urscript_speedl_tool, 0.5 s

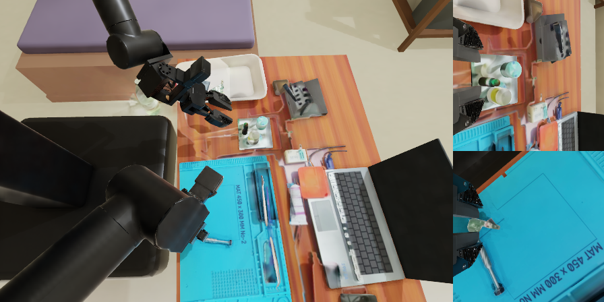R -91 663 46, 1 100 0, 83 -1 -55, 19. L 8 608 388, 76 65 2, 3 0 -100, 33. Camera 714, 0 92 39, 100 0 0

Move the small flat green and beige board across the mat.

speedl(in_tool([0.077, -0.077, 0.006, -0.01, -0.01, 0.70]), a=5) # right
rq_move(217) # right
speedl(in_tool([0.000, 0.000, 0.000, 0.00, 0.00, 0.00]), a=5) # left
rq_move(149) # left
